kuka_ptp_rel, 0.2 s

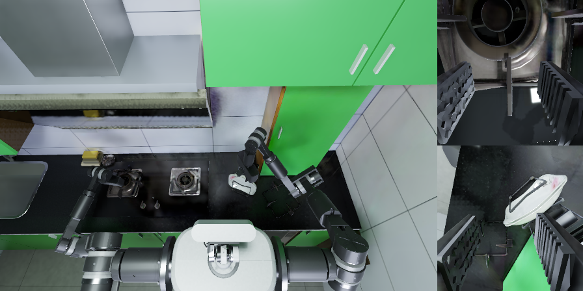R joints -35 91 54 -95 43 135 -58, 436 -121 343, 0 1 -100, 91 42 0, 40. L joints -96 -47 100 -103 -42 88 -8, 496 650 123, 19 -2 -98, -14 -99 -1, 45. Camera -94 2 1419, 56 1 -83, 0 -100 -2

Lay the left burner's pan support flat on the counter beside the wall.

R: GRIP(39.7)
L: PTP_REL {A1 -0.62, A2 -0.06, A3 0.76, A4 0.78, A5 -0.35, A6 1.46, A7 -0.55}
L: GRIP(36.4)
